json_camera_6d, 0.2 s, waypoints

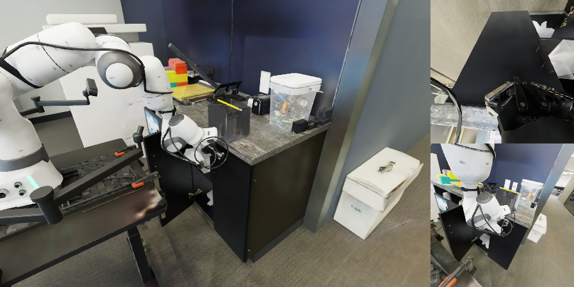R 38 78 1084, 58 51 64, -56 -32 76, 0. Camera 497, -2 -87 -49
{"arm": {"position": [0.038, 0.078, 1.084], "rotation": [-0.596, 0.797, -0.102, -0.561, -0.322, 0.763], "gripper": 0.000}}

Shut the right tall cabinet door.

{"arm": {"position": [0.014, 0.067, 1.074], "rotation": [-0.606, 0.788, -0.108, -0.562, -0.328, 0.759], "gripper": 0.000}}
